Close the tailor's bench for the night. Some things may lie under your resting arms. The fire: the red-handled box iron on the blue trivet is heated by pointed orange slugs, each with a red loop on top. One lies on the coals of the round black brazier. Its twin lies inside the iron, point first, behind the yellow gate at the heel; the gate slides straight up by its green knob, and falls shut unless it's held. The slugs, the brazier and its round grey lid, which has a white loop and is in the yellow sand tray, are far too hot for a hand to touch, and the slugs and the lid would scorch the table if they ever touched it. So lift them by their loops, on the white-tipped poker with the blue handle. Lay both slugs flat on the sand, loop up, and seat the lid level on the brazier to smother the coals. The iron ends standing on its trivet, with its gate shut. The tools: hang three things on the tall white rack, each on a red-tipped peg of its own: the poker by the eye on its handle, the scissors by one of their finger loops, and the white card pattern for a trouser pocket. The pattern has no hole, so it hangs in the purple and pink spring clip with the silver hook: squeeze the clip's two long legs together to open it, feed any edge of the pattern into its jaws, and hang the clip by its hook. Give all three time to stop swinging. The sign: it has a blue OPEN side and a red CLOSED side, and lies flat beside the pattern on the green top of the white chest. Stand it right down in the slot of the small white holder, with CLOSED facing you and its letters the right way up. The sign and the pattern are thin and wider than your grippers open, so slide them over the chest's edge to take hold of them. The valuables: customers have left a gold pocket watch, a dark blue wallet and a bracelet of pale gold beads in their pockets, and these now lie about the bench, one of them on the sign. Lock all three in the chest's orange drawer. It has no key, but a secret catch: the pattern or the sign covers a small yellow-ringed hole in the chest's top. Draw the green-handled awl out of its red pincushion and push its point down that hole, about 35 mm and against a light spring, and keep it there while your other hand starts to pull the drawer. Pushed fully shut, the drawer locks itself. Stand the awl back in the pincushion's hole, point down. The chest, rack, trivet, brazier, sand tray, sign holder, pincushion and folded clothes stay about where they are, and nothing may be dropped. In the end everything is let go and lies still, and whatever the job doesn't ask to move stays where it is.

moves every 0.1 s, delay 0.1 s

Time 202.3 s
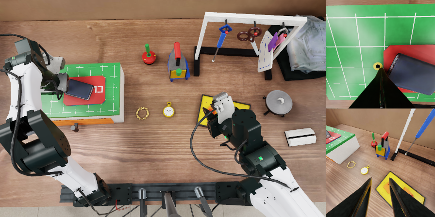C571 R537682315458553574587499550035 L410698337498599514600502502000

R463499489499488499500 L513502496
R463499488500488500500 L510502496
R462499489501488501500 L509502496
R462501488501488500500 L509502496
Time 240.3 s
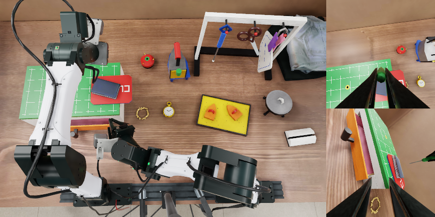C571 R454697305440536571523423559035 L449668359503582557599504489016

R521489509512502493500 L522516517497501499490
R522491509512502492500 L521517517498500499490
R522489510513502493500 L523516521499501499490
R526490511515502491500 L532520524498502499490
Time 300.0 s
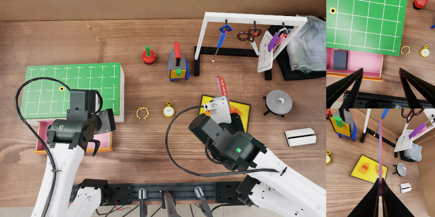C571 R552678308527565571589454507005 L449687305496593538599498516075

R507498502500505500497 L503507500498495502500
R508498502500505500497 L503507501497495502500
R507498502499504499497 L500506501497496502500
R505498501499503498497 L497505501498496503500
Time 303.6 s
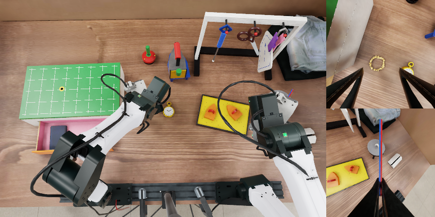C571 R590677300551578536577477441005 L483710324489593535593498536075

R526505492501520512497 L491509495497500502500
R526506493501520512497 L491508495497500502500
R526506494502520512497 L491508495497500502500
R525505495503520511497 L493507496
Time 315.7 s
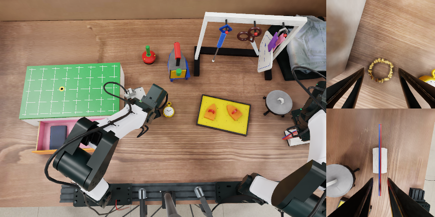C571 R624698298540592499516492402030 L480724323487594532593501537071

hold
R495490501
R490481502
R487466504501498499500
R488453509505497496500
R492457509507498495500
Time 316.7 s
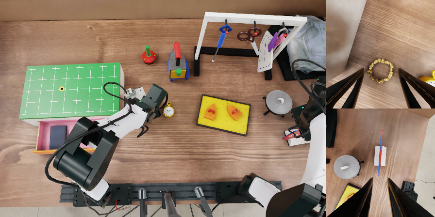C571 R617683297541591505526494404030 L480725323486594532593501537071

R474489497503474499500
R474494496502473499500
R480497499501480500500
R482498500501481500500
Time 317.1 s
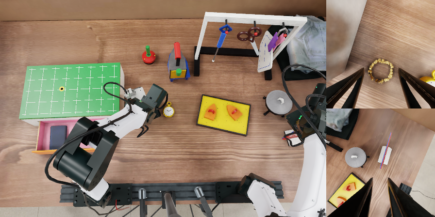C571 R611678296542589520546498411030 L480725323486594532593501537071

R482499500501481500500
R481498499502481500500
R485497501502485500500
R487499502501487500500
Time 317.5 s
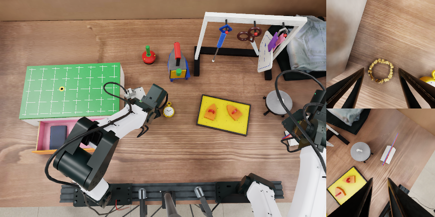C571 R608677295539588527558499419030 L480725323486594532593501537071

R487501501501488500500
R485500500501487500500
R485498500502487500500
R486498501502487500500
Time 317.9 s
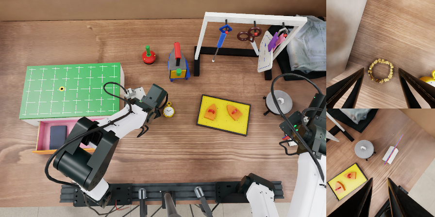C571 R605676295537587532567500426030 L480725323486594532593501537071

R488501501501490500500
R490502501500493501500
R492503501500495501500
R493503501500496501500
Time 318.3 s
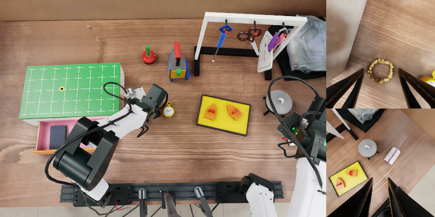C571 R603675295535586536572500430030 L480725323486594532593501537071

R494503500500496501500
R494502501500497501500
R495501501
R497501500
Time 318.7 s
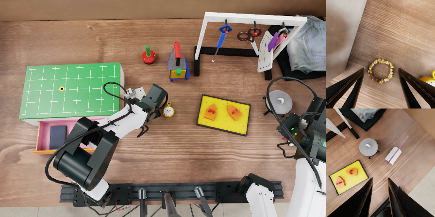C571 R602676295534587537573500432030 L480725323486594532593501537071

hold
hold
hold
hold
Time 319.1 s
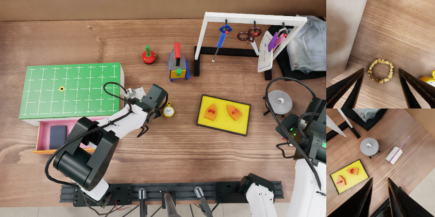C571 R602676295533587537574500433030 L480725323486594532593501537071

L499500500500500500463
L500500500500500500463
L500500500500500500482
L500500500500500500483
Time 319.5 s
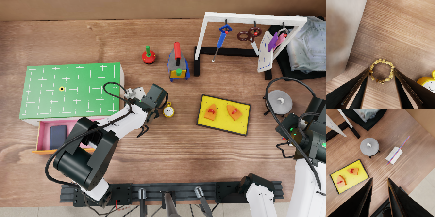C571 R602676295533587537574500433030 L480725323486594532593501537051

L500500500500500500483
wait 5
L502490504502500499490
L505481509504500497490
L506465500504502497490
L506450492504503498490
L508439480505506497490
L510438471505507497490
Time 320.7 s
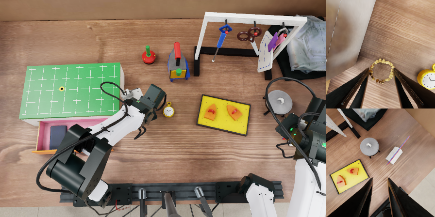C571 R602676295533587537574500433030 L478718318484594529593504537051

L502448470505507497490
L493460473504506497490
L484470473502506498490
L488482479501505499490
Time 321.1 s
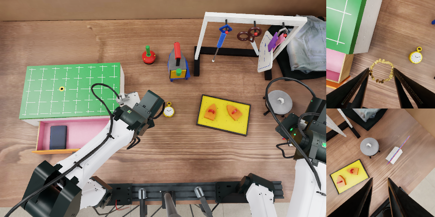C571 R602676295533587537574500433030 L476703308488594533595501531051

L483487483501506499490
L474491483500508499490
L465491479499509500490
L478491485500509499490
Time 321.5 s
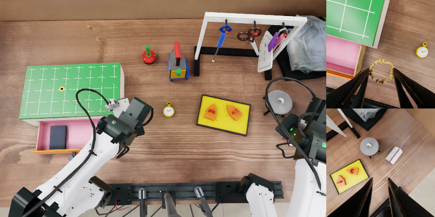C571 R602676295533587537574500433030 L468699302489593534596501529051

L478494487500510499490
L472498488499510499490
L465497486499511500490
L478497489499512499490
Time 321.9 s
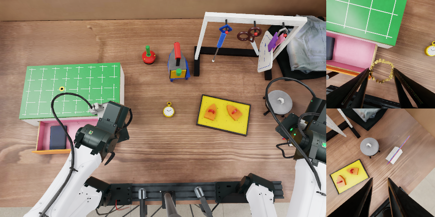C571 R602676295533587537574500433030 L457698299489593535596501527051

L479500493499513499490
L474503496499513499490
L468504497500514499490
L481501500501515499490
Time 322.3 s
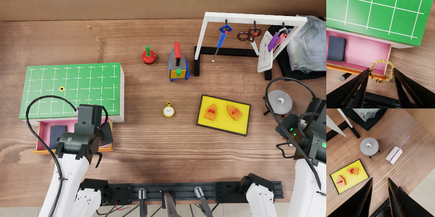C571 R602676295533587537574500433030 L444699296489594533597502524051

L483502502501516499490
L478503504502515498490
L470505505501514498490
L482504504501514498490
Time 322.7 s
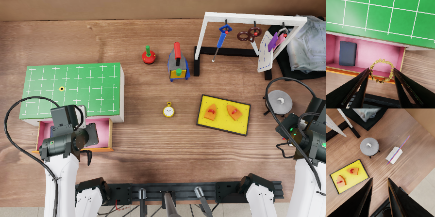C571 R602676295533587537574500433030 L433700297490594534598503520051

L483502506502515498490
L476500508504514498490
L468500509504514499490
L478494512505513500490
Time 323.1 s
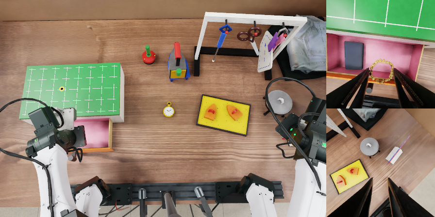C571 R602676295533587537574500433030 L424704295494595530599501515051

L490487515507512501490
L498485515508509501490
L500494513507507500490
L500503511507505500490
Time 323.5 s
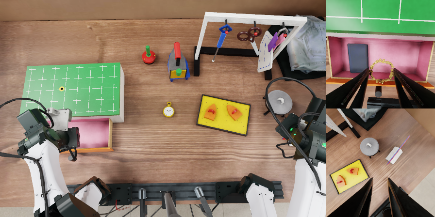C571 R602676295533587537574500433030 L419706296497595530600501507051

L502513507505504499490
L506521500503503498490
L507516500502503497490
L506512501502503497490
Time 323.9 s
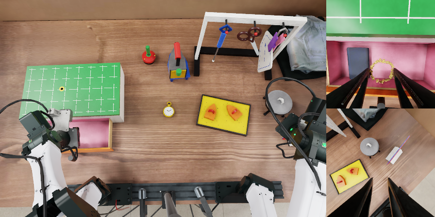C571 R602676295533587537574500433030 L417711297495594533600503506051

L505510503503503498490
L506511502503502497490
L506509501502502497490
L505506502502502497490
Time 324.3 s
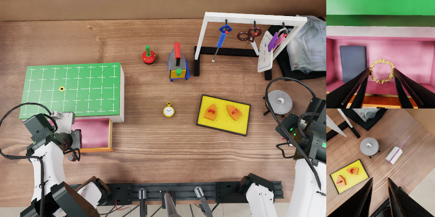C571 R602676295533587537574500433030 L418716296496594533600503506051

L505505504503503498490
L506505506503503498490
L507506506503503498490
L507504506503503497490
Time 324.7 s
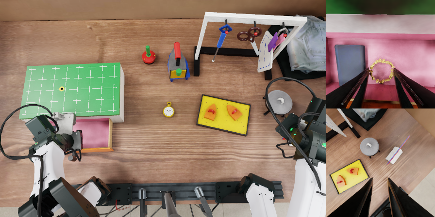C571 R602676295533587537574500433030 L417718296495594533600503506051

L507502505502503497490
L507499505503503497490
L506497506503503498490
L506497506503503498490
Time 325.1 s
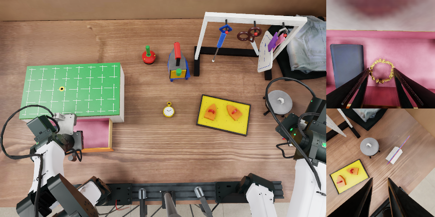C571 R602676295533587537574500433030 L417720296496595532600502506051

L506497506503503498490
L505497505503502498490
L504497504502502499490
L502498503
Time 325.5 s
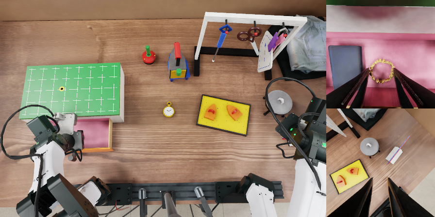C571 R602676295533587537574500433030 L418720297498594534600500505051

L501498502
L500498501
L499498501
L499498501
L499498501
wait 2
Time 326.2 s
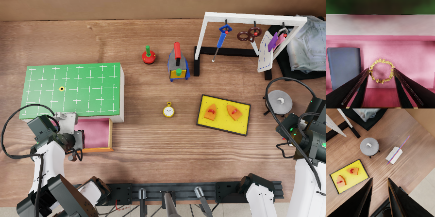C571 R602676295533587537574500433030 L419719297499594535600500503051

hold
hold
L499499500500500500514
L499499500500500500512
L499499500500500500509
